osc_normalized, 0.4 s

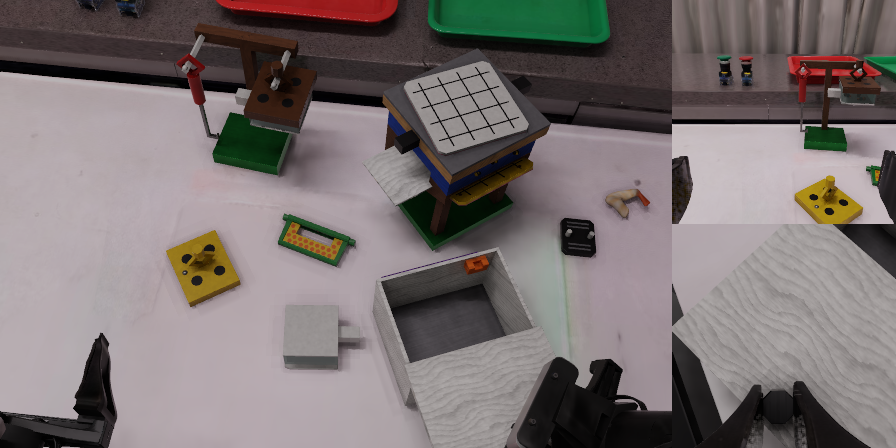R 165 -140 117, 19 47 -86, 92 -39 -1, 16. L 179 292 201, 100 2 -5, 2 -100 -1, 100. Camera 2 15 752, 51 6 -86, 11 -99 0

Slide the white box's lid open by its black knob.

[-0.054, -0.025, 0.008, 0.000, 0.000, 0.000, 1.00, 0.000, 0.000, 0.000, 0.000, 0.000, 0.000, -1.00]
